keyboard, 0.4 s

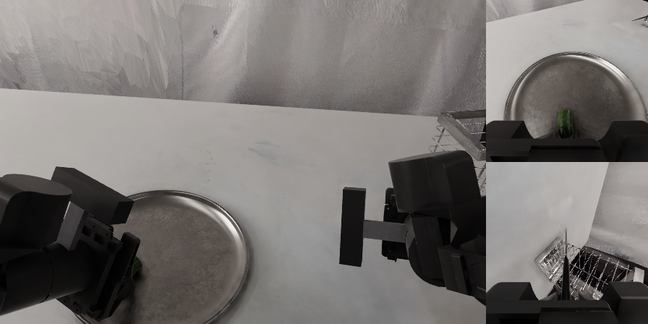R 321 348 347, 40 50 77, -4 -83 56, 36. L -135 449 289, 40 62 68, 86 0 -51, 42. Camera 464, 5 62 78, 100 -8 0

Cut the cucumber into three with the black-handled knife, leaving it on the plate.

R> d2 f1 w1 L> d1 w1 x4
